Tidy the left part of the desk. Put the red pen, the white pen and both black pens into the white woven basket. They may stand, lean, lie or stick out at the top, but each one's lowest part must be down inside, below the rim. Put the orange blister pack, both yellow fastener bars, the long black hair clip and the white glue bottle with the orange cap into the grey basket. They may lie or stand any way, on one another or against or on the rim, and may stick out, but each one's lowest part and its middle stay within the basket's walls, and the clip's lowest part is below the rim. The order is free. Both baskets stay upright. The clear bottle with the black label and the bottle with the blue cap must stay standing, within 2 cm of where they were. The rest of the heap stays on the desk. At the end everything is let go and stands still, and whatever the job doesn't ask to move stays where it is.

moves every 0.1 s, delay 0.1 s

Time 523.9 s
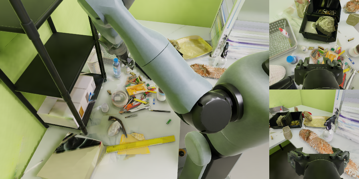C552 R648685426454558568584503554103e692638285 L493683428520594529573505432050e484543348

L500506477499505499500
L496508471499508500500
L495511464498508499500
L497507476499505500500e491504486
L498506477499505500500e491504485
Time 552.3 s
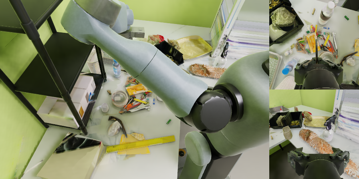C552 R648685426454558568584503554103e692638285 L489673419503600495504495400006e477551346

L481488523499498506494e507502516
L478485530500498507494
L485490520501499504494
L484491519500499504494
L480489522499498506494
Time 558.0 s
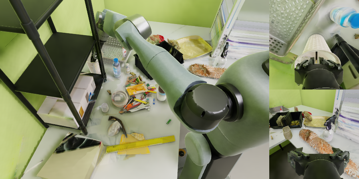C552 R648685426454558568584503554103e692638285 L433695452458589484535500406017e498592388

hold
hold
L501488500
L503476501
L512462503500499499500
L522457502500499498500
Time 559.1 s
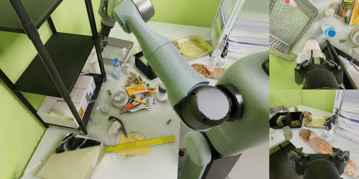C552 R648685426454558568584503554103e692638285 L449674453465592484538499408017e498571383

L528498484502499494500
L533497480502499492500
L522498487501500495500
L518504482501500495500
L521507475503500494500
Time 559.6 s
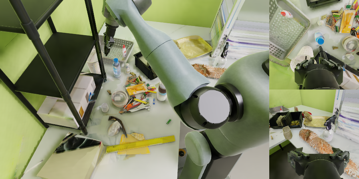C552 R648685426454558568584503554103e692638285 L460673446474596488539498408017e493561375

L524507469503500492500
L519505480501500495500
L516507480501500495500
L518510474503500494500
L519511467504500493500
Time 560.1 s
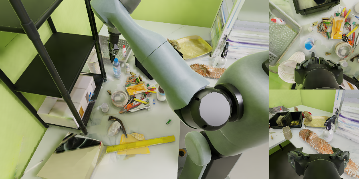C552 R648685426454558568584503554103e692638285 L468676435484599493540500408017e486555363

L515508477502500495500
L514509477501500495500
L515511474503500494500
L517513466503500493500
L513509477502500496500
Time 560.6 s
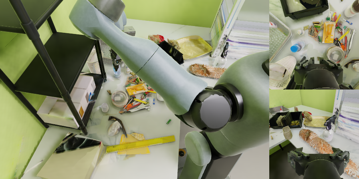C552 R648685426454558568584503554103e692638285 L476681422495600499540501409017e477554349

L512509478502500496500
L513511474504500494500e489499473
L515515466503500493500e487502467
L512509477501501495500
L512509479502501495500
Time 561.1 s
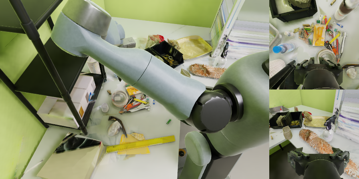C552 R648685426454558568584503554103e692638285 L482686410504600504541502409017e470555335

L512511474504500494500
L515516465504500493500
L512510479502500495500
L512510481502500495500
L511514476505500493500
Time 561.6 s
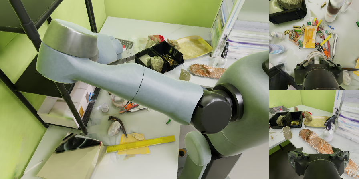C552 R648685426454558568584503554103e692638285 L486691400512599511541505409017e465561320

L514518469504500492500
L511511480502500495500
L507509488503500496500
L504512489503500496500
L504513487502500496500
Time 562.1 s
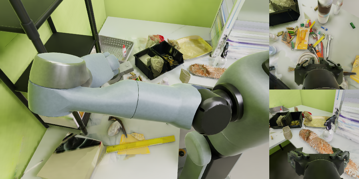C552 R648685426454558568584503554103e692638285 L490699389522596517542506410017e462569307

L503509491502500497500
L502508493501500497500
L502507494501500498500
L500506495501500498500
L501505495
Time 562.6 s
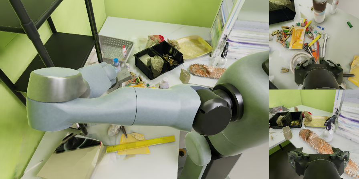C552 R648685426454558568584503554103e692638285 L491702385527594519542506410017e461572302

L500505496501500499500
L501504496
L501504496501499499500
L501502498
L502501499
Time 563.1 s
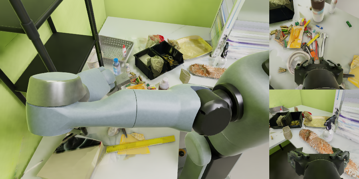C552 R648685426454558568584503554103e692638285 L491704384528594521543507410017e461574301

hold
hold
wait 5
L503509502
L505516503
L504517502
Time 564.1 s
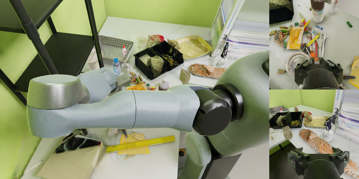C552 R648685426454558568584503554103e692638285 L493707385528594521543507410017e460576301

L502513502
L501510502
L501508501
L500507501
L501506501
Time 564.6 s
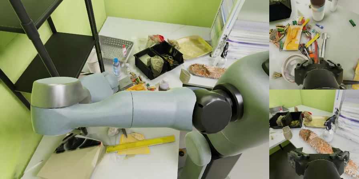C552 R648685426454558568584503554103e692638285 L495712386528594521543507410017e459580304

L501506501
L501506501
L500506501
L500503501
hold
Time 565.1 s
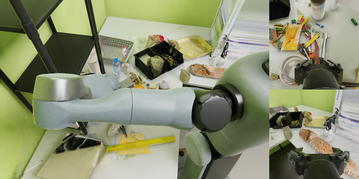C552 R648685426454558568584503554103e692638285 L495715386528594521543507410017e459580307

hold
hold
hold
L499501501500500500482
L500501500500500500482
L500501500500500500490
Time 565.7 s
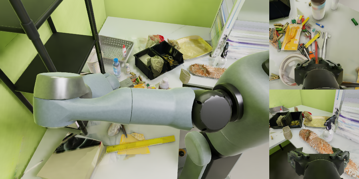C552 R648685426454558568584503554103e692638285 L495715386528594521543507410008e459580307

L500500500500500500493
L500500500500500500493
L500500500500500500493
L500495499
L500489499
L501472501
L501458501
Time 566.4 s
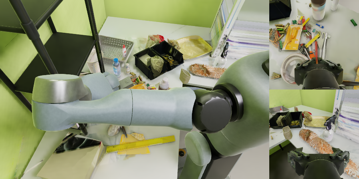C552 R648685426454558568584503554103e692638285 L495708385528594520543506410008e459580303

L502471504
L502490504e501504491
L501501498e499506496
hold
hold
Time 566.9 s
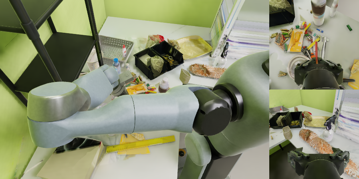C552 R648685426454558568584503554103e692638285 L495703386528594521543507410008e460579299

hold
hold
L499491507498500502493
L496482515497500504493
L490471530496500507493
L484466538494499509493
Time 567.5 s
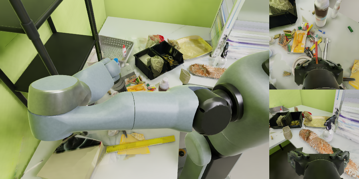C552 R648685426454558568584503554103e692638285 L493696392523596516543505410008e461574306

L479466545493500510493
L476470546493500510493
L477477541495499508493
L481482534496498506493
L482484530495498506493
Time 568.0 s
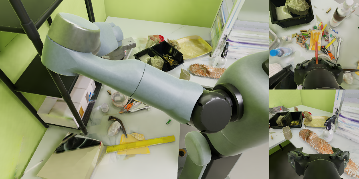C552 R648685426454558568584503554103e692638285 L484682412509599505543501410008e468558331

L488488522497499505493
L487488523498499505493
L486487524496499505493
L483483533496499506493
L487488524498499504493e518492526
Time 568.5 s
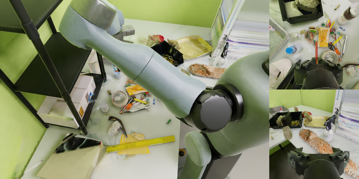C552 R648685426454558568584503554103e692638285 L478675424500600497543498410008e476554347

L486489523498499504492e518494525
L482487525496499506493
L481483532497499506493
L486488523498500504492
L483489522498500505492
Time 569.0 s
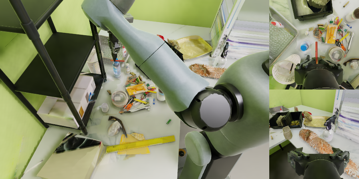C552 R648685426454558568584503554103e692638285 L471669436492599492544496410008e485553362

L480488524497499507492
L477485530497499508492
L482489521498500505492
L478491518499500506492
L471491518498500508492
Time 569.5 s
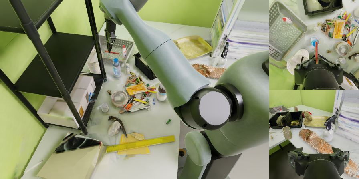C552 R648685426454558568584503554103e692638285 L462664445482597486544495410008e494558374

L469490522498500509492
L477492515499500506492e515513518
L474497510500500507492e510511512
L466500508500501509492
L463504507499501510492
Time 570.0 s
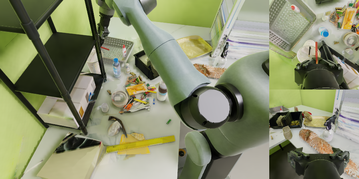C552 R648685426454558568584503554103e692638285 L448662452468593484543499410008e499565382

L476502505499501506492
L482512503500501504492
L479522502501501505492
L478531499500501506492
L486520497499500503492
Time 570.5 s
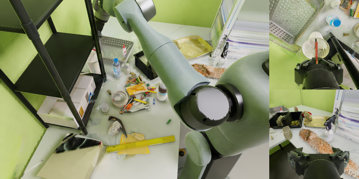C552 R648685426454558568584503554103e692638285 L436670453458589484540502409008e499574386

L492520498
L493527501501500501492
L495536499
L498527498
L498519500
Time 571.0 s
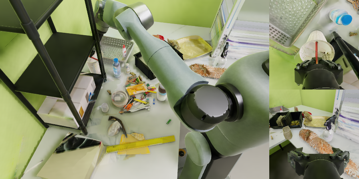C552 R648685426454558568584503554103e692638285 L433684452457589483540502408008e499583387

L498517502
L499518500
L499515500
L499511502
L500508503
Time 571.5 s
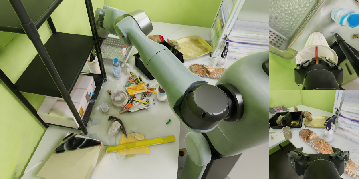C552 R648685426454558568584503554103e692638285 L432691452457589483541502409008e498590388

L501508502
L501506501
L500506501
L500506501
L501507501
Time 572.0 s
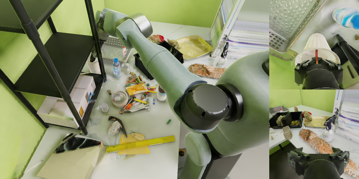C552 R648685426454558568584503554103e692638285 L432695452457589483541502409008e499592389

L501504502
L501501502
L501500502
L501500502
L501499502
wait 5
L500499500500500501514
L500499500500500501512
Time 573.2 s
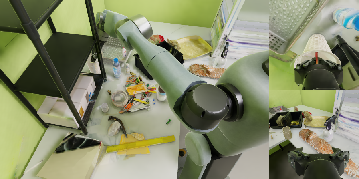C552 R648685426454558568584503554103e692638285 L432696452457589484541503409009e499594389

L500499500500500500509
hold
hold
hold
hold
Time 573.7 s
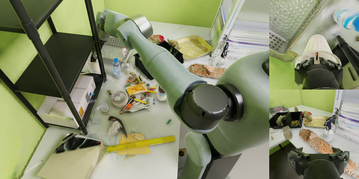C552 R648685426454558568584503554103e692638285 L433695453457589484540503409018e499591389

L502488500
L504477501
L514462502500500499500
L524456501499500497500
L531465499499500495500
L533478498500500494500
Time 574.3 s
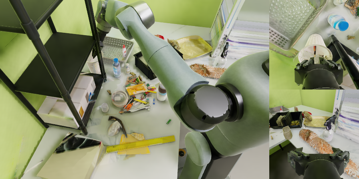C552 R648685426454558568584503554103e692638285 L440678453460590484541502409018e499579387

L536486494499501493500
L523491496499501495500
L521495491500500495500
L527498483501500493500
L533497480501501491500e484474477
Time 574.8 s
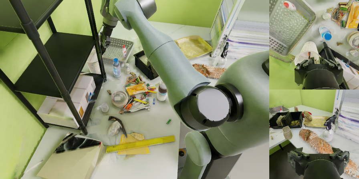C552 R648685426454558568584503554103e692638285 L454674449469594484540497409018e498567382

L523498487500501494500e489485485
L519504483501501494500
L521507476502502492500
L523508469502502491500
L518506480501501494500
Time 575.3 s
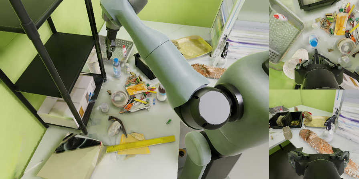C552 R648685426454558568584503554103e692638285 L465675439481597488538496408018e490558371

L517507479501501494500
L517510475503501493500
L518512467502501492500
L514509477501501494500
L513508478501502494500
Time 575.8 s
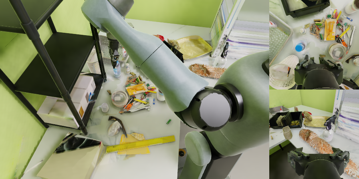C552 R648685426454558568584503554103e692638285 L472679427492599491536494407018e482555358

L514510474503502493500
L515514467503501493500
L512510477501501495500
L512509478501502495500
L512510474503502494500
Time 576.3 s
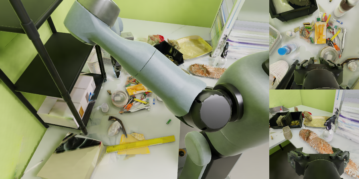C552 R648685426454558568584503554103e692638285 L478684416502600496533496406018e474555346

L514514466503501492500e478512461
L512509477502501495500e485510474
L512508479502501495500
L513509475503502494500
L514514466503502492500
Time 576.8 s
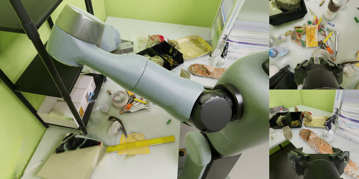C552 R648685426454558568584503554103e692638285 L483690402512599501531497405018e467560331

L511508478502501494500
L511509481502501495500
L512512477503502494500
L514516469503501492500e489525461
L510510480502501495500e493520471
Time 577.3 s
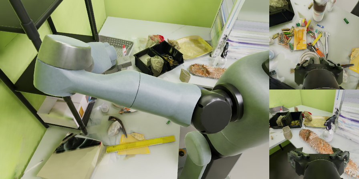C552 R648685426454558568584503554103e692638285 L488696389523597505529498404018e462567316

L509509487502501496500
L506510489502501496500
L505512486501500496500
L504509490502500497500
L504506493502501497500
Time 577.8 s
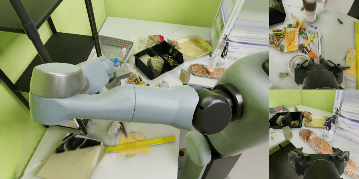C552 R648685426454558568584503554103e692638285 L491701383529595508528499404018e460574306

L504505494
L502504496
L502504496501500499500
L502504496501500498500
L502504496
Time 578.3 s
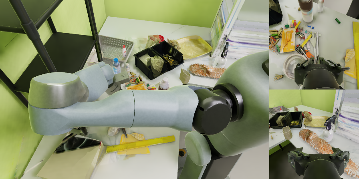C552 R648685426454558568584503554103e692638285 L493704380533594509527500404018e460577302

L501503497
L500501499
L501500500
hold
hold
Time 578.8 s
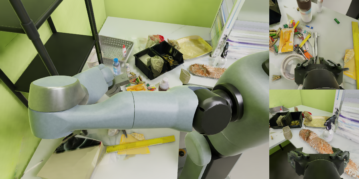C552 R648685426454558568584503554103e692638285 L493705379533594509527500404018e460578302

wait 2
L503508501500500499506
L505515502500500499506
L505517500
L504513500
L503508500
L502507500
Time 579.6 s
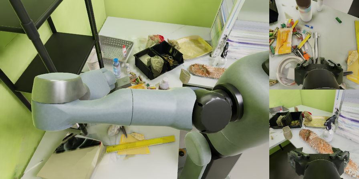C552 R648685426454558568584503554103e692638285 L496711380534594509527500404023e459579307

L502506501
L501506500
L501506501
L501506501
L502505501
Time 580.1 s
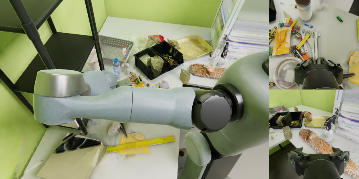C552 R648685426454558568584503554103e692638285 L497714380534594509527500404023e459579310

L501503500
hold
hold
hold
L499501501500500500476
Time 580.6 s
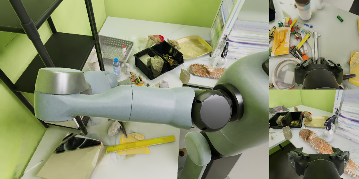C552 R648685426454558568584503554103e692638285 L497715380534594509527500404023e459579311

L499501501500500500476
L499501500500500500485
L500501500500500500486
L500501500500500500486
L500501499500500500486
L500495499
L500488500
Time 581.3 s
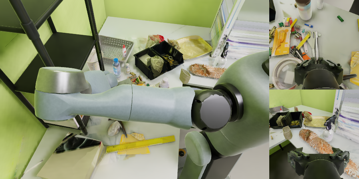C552 R648685426454558568584503554103e692638285 L497714380534594509527499404014e459579308

L501472501
L501459501
L502471503
L502490504e501505490
Le500505496
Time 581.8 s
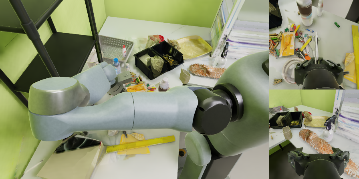C552 R648685426454558568584503554103e692638285 L496703380533594509527500404014e460579301

hold
hold
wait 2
L498494509500501504490
L495487520499501507490
L492477535498502511490
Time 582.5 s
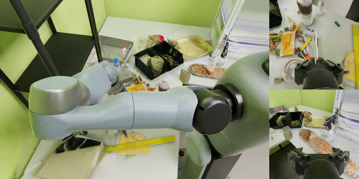C552 R648685426454558568584503554103e692638285 L496700384529595508526500404014e461575307

L488473543497502515490
L487470548497503516490
L487471548497502516490
L485471548498502516490e523474552
L486470548498502515490e527476550
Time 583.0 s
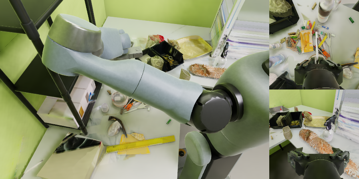C552 R648685426454558568584503554103e692638285 L489685407501600502522501402014e469558334

L485469548498502516490
L484468550498502517490
L484468549498502516490
L482468549499502516490
L477467547499501517490
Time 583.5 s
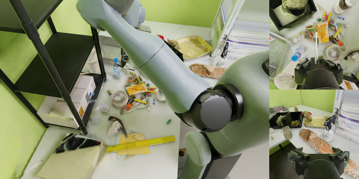C552 R648685426454558568584503554103e692638285 L480668432470595497517502401014e489548359

L475467545499501517490
L469467540499500517490
L464467536498498516490e536502530
L464473526498497512490
L465477519499497510490
